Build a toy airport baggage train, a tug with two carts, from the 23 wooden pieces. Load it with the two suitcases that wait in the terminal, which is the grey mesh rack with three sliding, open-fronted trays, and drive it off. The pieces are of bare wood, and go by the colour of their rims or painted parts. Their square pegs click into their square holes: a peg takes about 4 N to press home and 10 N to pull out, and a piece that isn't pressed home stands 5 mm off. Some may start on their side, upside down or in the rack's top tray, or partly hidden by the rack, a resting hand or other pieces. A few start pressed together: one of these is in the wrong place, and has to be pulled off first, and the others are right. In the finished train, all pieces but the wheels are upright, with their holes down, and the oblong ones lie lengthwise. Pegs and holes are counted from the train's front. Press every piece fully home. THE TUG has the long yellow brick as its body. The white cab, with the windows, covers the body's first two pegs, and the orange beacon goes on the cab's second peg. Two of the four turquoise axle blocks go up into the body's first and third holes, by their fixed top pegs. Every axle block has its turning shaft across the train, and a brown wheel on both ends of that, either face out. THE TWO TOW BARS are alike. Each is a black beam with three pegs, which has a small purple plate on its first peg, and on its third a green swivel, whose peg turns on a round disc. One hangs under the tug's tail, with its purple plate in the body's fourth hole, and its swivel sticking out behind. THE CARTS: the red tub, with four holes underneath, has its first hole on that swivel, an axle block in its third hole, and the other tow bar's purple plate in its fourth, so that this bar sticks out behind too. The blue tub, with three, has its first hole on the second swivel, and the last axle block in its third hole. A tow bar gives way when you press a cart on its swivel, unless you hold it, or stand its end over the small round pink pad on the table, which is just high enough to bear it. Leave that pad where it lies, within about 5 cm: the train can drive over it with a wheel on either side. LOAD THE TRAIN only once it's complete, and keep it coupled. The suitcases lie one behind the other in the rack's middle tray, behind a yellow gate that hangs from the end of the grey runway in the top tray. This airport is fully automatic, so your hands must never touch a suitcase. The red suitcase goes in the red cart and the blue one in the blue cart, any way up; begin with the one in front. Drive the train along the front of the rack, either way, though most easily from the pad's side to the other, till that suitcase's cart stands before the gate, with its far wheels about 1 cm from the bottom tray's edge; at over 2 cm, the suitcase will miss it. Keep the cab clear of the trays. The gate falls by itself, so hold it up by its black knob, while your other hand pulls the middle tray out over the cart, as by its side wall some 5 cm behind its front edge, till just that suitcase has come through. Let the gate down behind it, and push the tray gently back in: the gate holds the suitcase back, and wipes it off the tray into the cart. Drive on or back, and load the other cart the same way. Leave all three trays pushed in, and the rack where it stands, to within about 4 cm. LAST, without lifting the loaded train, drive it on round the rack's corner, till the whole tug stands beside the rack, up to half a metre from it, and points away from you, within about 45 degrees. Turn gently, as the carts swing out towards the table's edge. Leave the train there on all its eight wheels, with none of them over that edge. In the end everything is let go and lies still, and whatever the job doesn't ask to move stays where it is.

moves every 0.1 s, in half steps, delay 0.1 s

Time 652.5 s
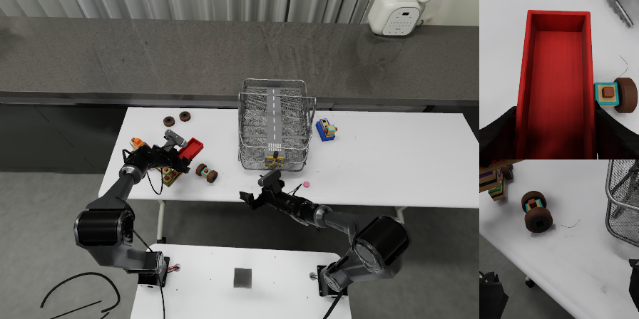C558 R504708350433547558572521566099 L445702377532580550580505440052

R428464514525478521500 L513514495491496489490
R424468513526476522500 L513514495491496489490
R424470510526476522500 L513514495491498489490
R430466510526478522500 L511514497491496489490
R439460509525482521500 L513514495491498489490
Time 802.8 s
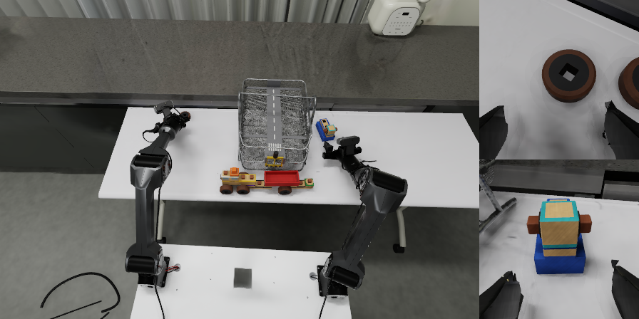C558 R596724410484535592598499518071 L418727435465576555588506547074

R499486501 L512428534524506495500
R497486503 L514424532524506495500
R497486503 L514424532524506495500
R499486501 L514426532524506495500
R499486501 L514424532524506495500
R499486501 L514426532524506495500
R497486503 L512426531524506495500
R497486503 L512426531524506495500
R497486503 L512426531524506495500
R499486501 L513426529521506495500
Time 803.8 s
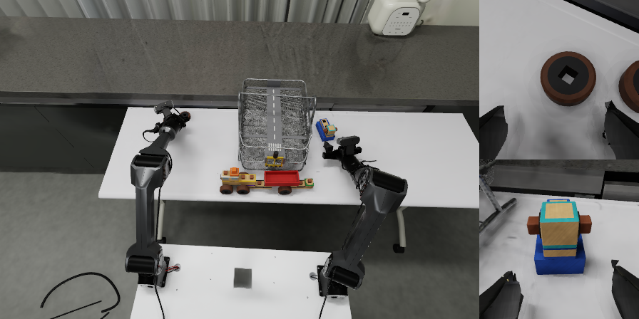C558 R596724410484535592598499518071 L417727436466576556588505547074

R499486501 L513428529521506495500
R499488501 L512426528521504495500
R499490501 L512428528521504495500
R499490501 L512428528521504495500
R499492501 L512428528521504495500
R499494501 L512428528521504495500
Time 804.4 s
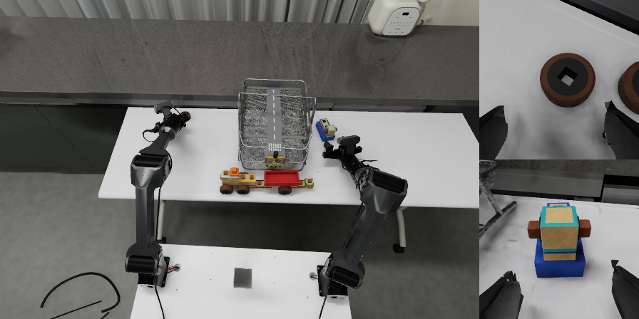C558 R596723411484534593598498518071 L417727436466575556588505547074

L512428528521504495500
L513428527521504495500
L513428527521504495500
L510436524520504497500
L512436522518504495500
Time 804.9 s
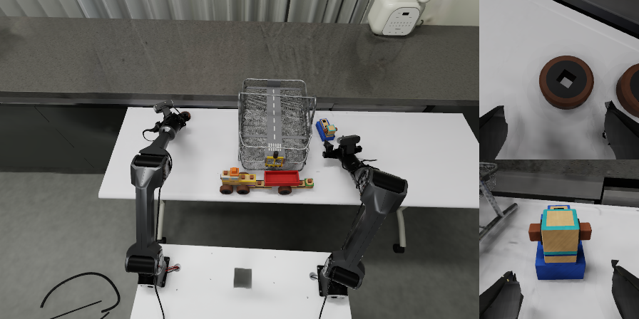C558 R596723411484534593598498518071 L417726437466575557588504547074

L512436522518506495500
L512436522520506497500
L512436522518504495500
L510438521518504495500
L510438521517504497500
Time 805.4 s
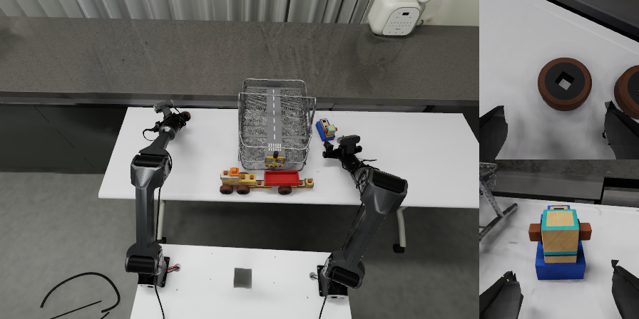C558 R596723411484534593598498518071 L418726437466575557588504547074

L510438521517504497500
L510438521517504497500
L510440521517504497500
L509440520517504497500
L510446518514504497500
L510454515514504497500
L509458514513504498500
L509460514511504497500
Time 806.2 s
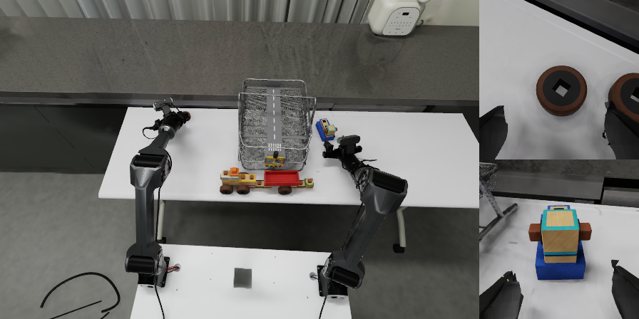C558 R596723411484534593598498518071 L418723438467573559588502547074

L507462513511504497500
L507462513511504497500
R500510506 L506456520514504497500
R499518510497500500500 L505454524514504497500
R499522513494500500500 L505450527517504497500
R500522508 L505456524514504497500
R502526507493502502500 L506470520511504497500
R500528506492502500500 L505478518510504498500
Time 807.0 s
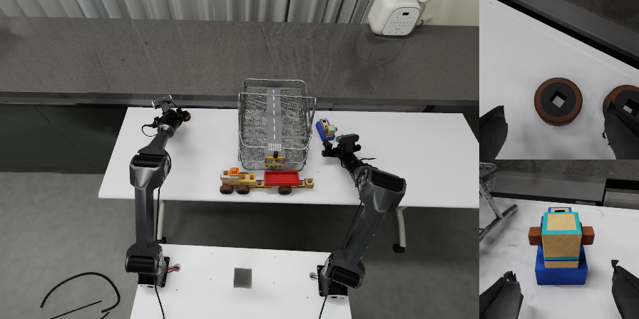C558 R595723413483533593598498518071 L417720440467571562588501547074

R500532506492502500500 L503486517508502497500
R503532508492502500500 L502490518507502498500
R503528508493502502500 L502486518507504498500
R503522503493502502500 L503482517508504497500
R503518500494502500500 L505478513508502497500
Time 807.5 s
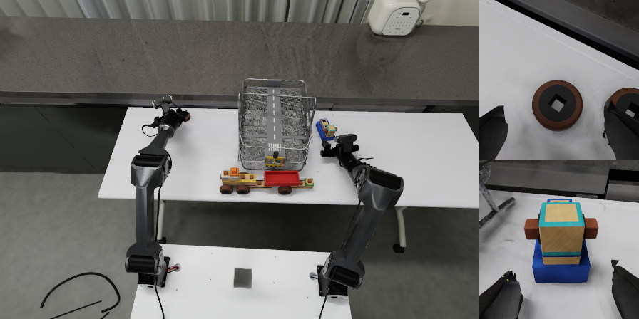C558 R595727414484536592598498518071 L417722441467571562589501547074

R503514500 L505474513508502497500
R503514500 L507474513508502497500
R504514498 L507474513508502497500
R504514498 L507476510508502497500
R503514497 L507478510508502497500
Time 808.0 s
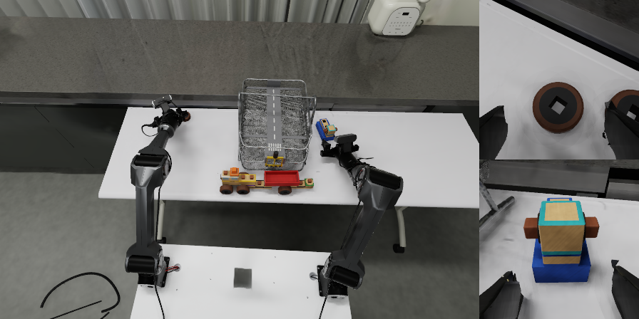C558 R595727414484536592598498518071 L417722442467571562589501546074

R501514499 L507478510507502496500
R501514499 L507478510508504497500
R504514498 L507478510507504498500
R504514498 L507478510508502497500
R503514497 L507476510508502497500
R501514499 L507476510508502497500
R503514497 L507476510507504498500
R504514498 L507476510507504498500
R504514498 L507476510507502498500
R503514497 L507476510508502497500
R501514499 L507476510508502497500
R501514499 L507476510508502497500
R503514497 L507476510507504498500
R504514498 L507476510507504498500
R504514498 L507476510508502497500
R503514497 L507476510508502497500
R503514497 L507476510508502497500
R503514497 L507476510508502497500
R503514497 L507476510508502497500
R503514497 L507476510507502498500
R501512499 L507476510507502498500
R501510499 L507476510508504497500
R500506500 L507476510508502497500
R500502500 L507476510507502498500
L507476510507502498500
